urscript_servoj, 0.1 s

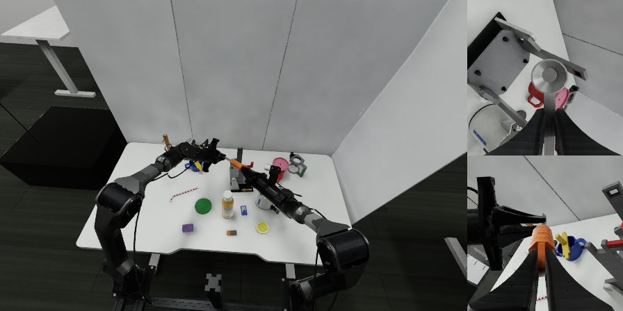R joints 22 91 -40 -37 -43 64, 373 -74 254, 70 70 -11, 48 -58 -66, 5. L joints -23 107 -86 -42 32 -52, 451 30 230, 49 -60 -63, 63 -26 73, 8. Camera -116 -43 938, 63 3 -77, 8 -100 3
servoj([0.3876, 1.5962, -0.6989, -0.6456, -0.7543, 1.1220]) # right
rq_move(243) # right
servoj([-0.4048, 1.8626, -1.4967, -0.7317, 0.5559, -0.9139]) # left
rq_move(234) # left

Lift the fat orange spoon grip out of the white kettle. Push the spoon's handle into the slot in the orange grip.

servoj([0.3865, 1.5962, -0.6989, -0.6459, -0.7539, 1.1220]) # right
rq_move(255) # right
servoj([-0.4228, 1.8448, -1.4858, -0.6968, 0.5424, -0.9483]) # left
rq_move(255) # left
